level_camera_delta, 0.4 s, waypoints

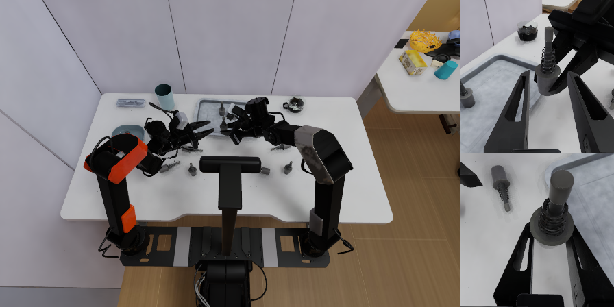R -10 747 527, -76 55 35, 42 1 91, 26. L -60 701 507, 90 2 43, 43 -1 -90, 31. Camera 873, 2 87 49, 100 -2 0

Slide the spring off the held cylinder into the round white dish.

R494492501501501501488 L511500504502503498501
